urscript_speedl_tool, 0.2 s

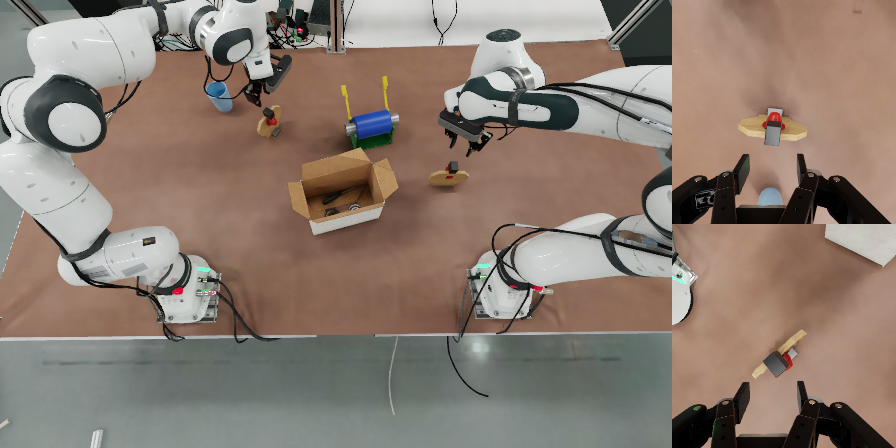R 384 855 516, 7 97 -22, -73 20 66, 55. L -261 849 715, -12 99 1, -43 -4 -90, 56. Camera 1051, -1 95 30, 100 1 0

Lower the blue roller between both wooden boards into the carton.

speedl(in_tool([0.013, -0.011, -0.017, -0.24, -0.27, -0.64]), a=5) # right
rq_move(99) # right
speedl(in_tool([-0.014, 0.003, 0.003, 0.12, 0.18, 0.63]), a=5) # left
rq_move(95) # left
